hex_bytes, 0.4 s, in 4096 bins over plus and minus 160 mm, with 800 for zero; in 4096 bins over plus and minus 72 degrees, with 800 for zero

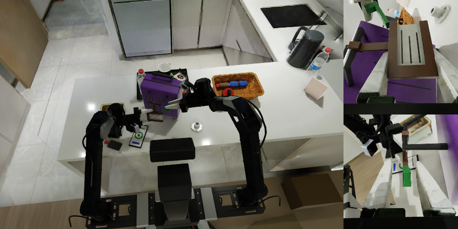R -29 788 576, -94 32 10, 23 40 89, 32. L -130 874 569, 98 6 20, 3 91 -41, 58. Camera 1018, -2 83 55, 100 2 0

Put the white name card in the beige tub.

5C582789C8018187F3AE78008008007FF805800D3F
